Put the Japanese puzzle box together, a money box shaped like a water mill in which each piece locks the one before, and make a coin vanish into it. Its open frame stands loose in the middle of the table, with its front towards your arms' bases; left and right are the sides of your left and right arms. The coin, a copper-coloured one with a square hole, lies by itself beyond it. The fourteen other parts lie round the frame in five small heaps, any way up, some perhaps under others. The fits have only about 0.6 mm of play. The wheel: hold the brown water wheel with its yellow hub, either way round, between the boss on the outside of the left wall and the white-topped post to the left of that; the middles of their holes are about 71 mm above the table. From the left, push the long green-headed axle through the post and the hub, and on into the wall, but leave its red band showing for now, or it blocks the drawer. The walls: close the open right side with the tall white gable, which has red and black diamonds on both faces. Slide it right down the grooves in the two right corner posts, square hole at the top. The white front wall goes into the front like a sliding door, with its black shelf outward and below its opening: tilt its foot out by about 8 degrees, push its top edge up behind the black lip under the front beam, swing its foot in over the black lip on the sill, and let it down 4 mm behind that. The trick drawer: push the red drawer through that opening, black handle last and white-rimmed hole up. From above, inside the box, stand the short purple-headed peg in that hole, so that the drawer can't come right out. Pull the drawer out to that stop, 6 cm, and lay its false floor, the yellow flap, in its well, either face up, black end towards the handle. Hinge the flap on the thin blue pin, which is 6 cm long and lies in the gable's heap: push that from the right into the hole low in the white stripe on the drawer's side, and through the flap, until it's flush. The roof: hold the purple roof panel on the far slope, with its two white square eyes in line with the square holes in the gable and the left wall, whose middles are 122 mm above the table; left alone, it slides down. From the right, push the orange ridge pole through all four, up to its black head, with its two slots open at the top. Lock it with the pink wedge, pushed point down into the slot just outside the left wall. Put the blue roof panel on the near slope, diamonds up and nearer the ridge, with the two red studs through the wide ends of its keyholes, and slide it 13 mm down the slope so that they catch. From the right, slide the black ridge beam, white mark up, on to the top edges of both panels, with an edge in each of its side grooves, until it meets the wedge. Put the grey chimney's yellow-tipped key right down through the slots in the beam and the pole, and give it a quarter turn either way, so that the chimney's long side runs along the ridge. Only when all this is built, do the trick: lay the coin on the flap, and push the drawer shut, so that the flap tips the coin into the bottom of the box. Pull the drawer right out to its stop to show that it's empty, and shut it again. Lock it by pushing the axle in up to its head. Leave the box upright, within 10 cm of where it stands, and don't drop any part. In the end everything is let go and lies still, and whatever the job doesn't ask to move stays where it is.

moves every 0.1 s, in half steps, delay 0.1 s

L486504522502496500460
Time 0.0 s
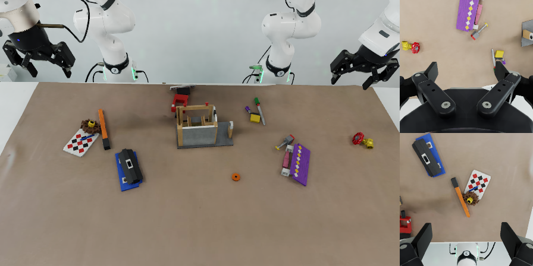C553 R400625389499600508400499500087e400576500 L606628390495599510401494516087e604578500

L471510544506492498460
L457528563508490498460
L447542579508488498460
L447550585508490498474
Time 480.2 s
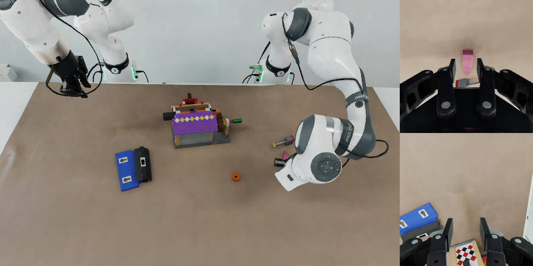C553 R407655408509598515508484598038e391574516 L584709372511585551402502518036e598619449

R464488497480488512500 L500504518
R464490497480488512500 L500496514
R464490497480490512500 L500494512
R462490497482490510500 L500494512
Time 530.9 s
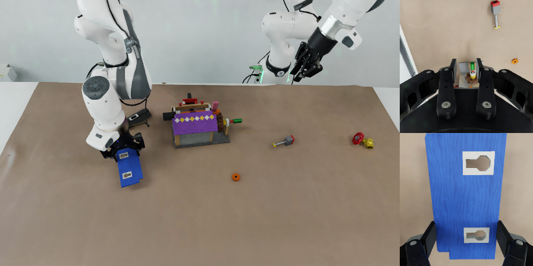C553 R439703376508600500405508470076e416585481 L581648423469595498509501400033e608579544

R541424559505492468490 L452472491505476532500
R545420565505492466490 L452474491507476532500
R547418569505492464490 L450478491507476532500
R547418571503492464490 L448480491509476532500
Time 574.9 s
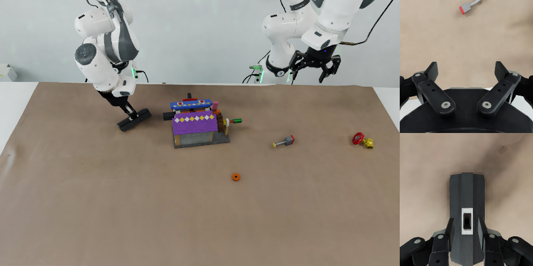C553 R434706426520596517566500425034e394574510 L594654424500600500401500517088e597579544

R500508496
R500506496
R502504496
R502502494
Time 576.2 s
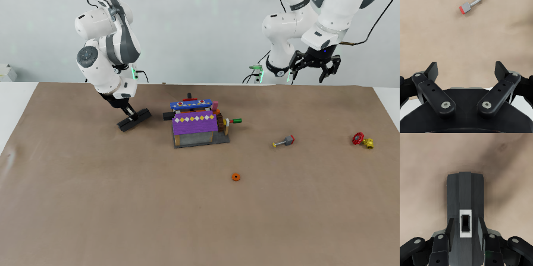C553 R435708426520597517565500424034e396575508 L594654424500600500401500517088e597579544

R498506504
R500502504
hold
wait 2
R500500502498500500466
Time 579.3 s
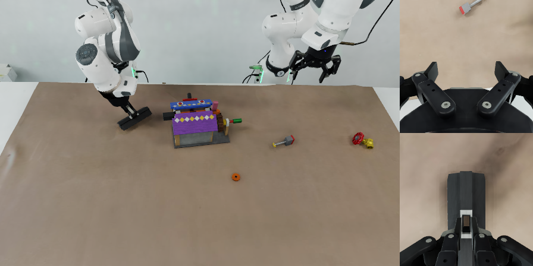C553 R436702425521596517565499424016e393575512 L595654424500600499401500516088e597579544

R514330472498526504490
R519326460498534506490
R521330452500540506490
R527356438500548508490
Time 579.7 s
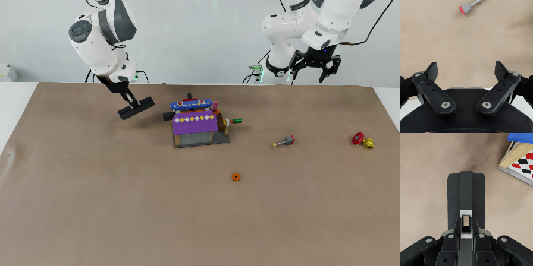C553 R442680420525596513554497416016e389575518 L595654424500600499401500516088e597579544

R533380429502552508490
R537426425504556508490
R537464427506554508490
R527492438508542506490
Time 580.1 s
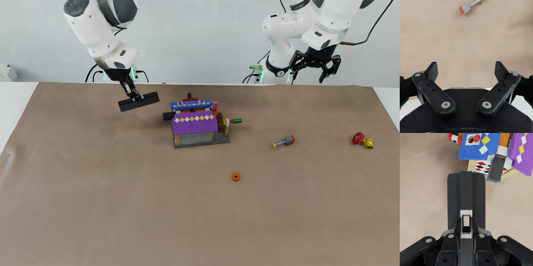C553 R449666412527596506531497405016e390574518 L595654424500600499401500516088e597579544

R525514448506532506490
R521520458504526504490
R521518466502522504490
R514506474502518502490
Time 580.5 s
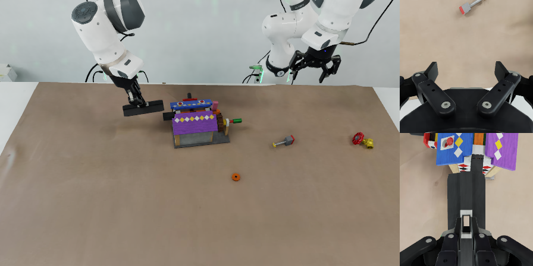C553 R453671407526596505520499402016e395574513 L595654424500600499401500516088e597579544

R512500480502512502490
R512498484500510502490
R512498486500508502490
R514500488500508500490
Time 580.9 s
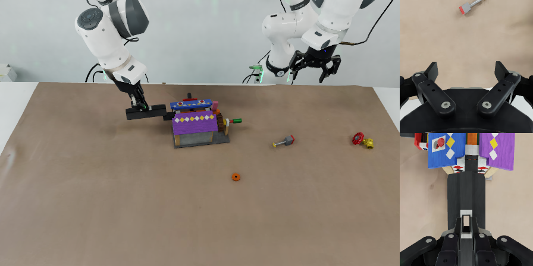C553 R455673406526597504518500402016e397574511 L595654424500600499401500516088e597579544

R514502490502508500490
R512504492502508502490
R510500492500506502490
R508496492500506502490
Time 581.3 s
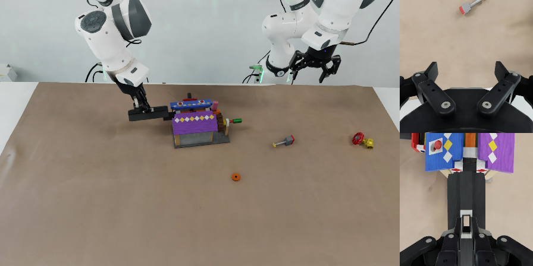C553 R456675406526597504517500401016e398574510 L595654424500600499401500516088e597579544

R504492492500506500490
R502490494500508500490
R502490494500508500490
R502490494500506500490
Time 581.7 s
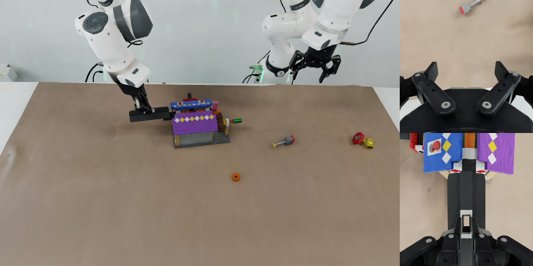C553 R457675406526597504517499401016e398574509 L595654424500600499401500516088e597579544

R500490494
R500490496
R498492494
R498492496
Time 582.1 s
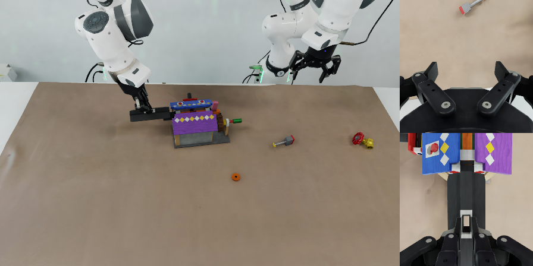C553 R457675405526597503515499401016e398574510 L595654424500600499401500516088e597579544

R498494498
hold
hold
hold
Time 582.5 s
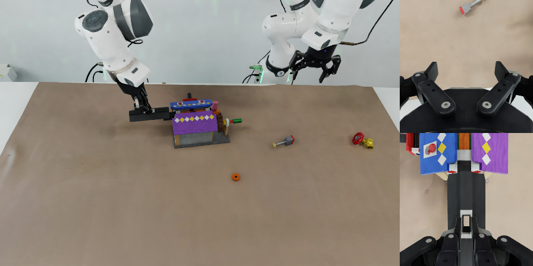C553 R457674405526597503514499401016e398574510 L595654424500600499401500516088e597579544

hold
hold
hold
hold
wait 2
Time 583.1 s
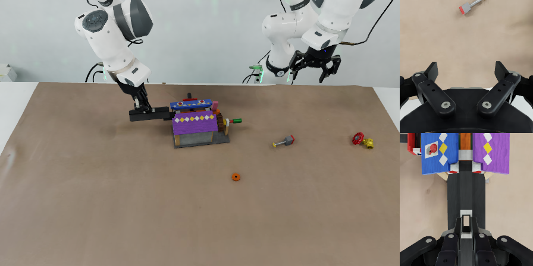C553 R457674405526597503515500401016e398574510 L595654424500600499401500516087e597579544

hold
R504500502502500500490
R508502506
R508502504
R506502502
R504502500
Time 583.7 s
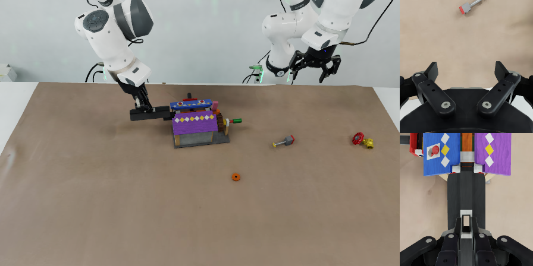C553 R458674406526596504515500401016e399574510 L595654424500600500401500516087e597579544

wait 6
R508504500
R512504500
R512504500
R510502498
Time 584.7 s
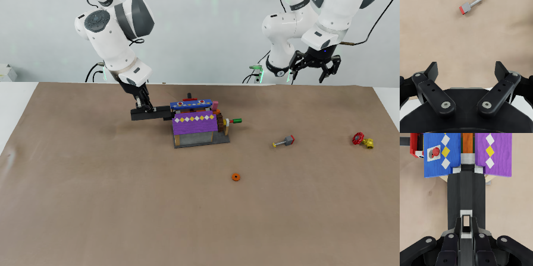C553 R459674406526597504515501401016e399574510 L595654424500600500401500516087e597579544

R506502496
R504500496
R504500496
R504500496
R504502496
R502502498
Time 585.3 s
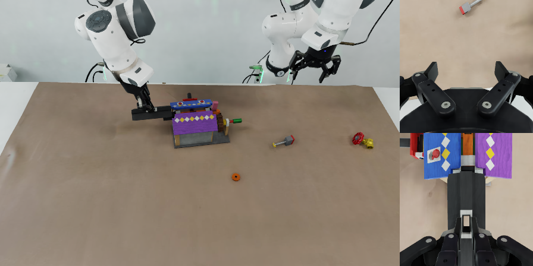C553 R459674406526597504515501401016e399574509 L595654424500600500401500516087e597579544

hold
hold
R504500498
R508500498
R508500498
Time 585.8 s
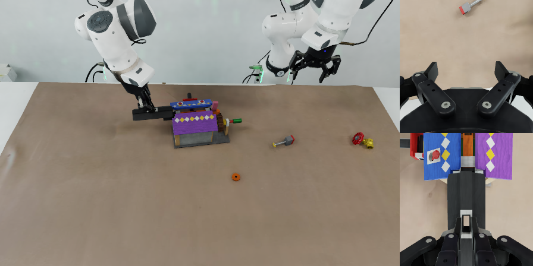C553 R460674406526597505515501401016e399574509 L595654424500600500401500516087e597579544

R506500498
R502500496
hold
R504500498
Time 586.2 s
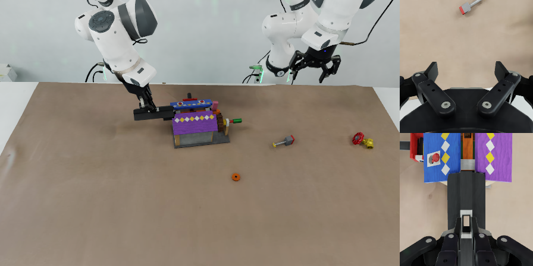C553 R461674406526597505515501401016e400574509 L594654424500600500401500517087e597579544

R506502498498502502490
R512502500
R516502500
R518502502
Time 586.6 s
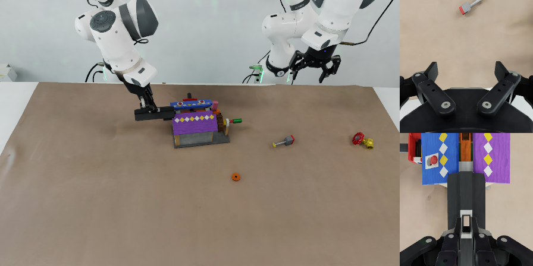C553 R462674406526597504514500401016e400574509 L594654424500600500401500517087e597579544

R518500502
R516500502
R516500502
R518500500
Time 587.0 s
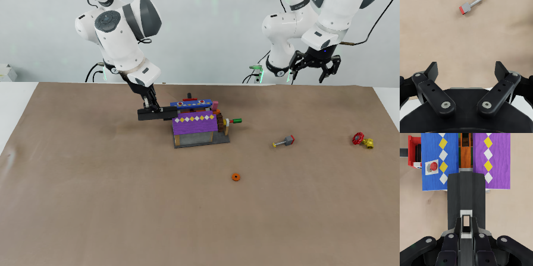C553 R465675406526597504514500401016e401575508 L594654424500600499401500517087e597579544

R518500500
R520500502
R520500502
R520500502
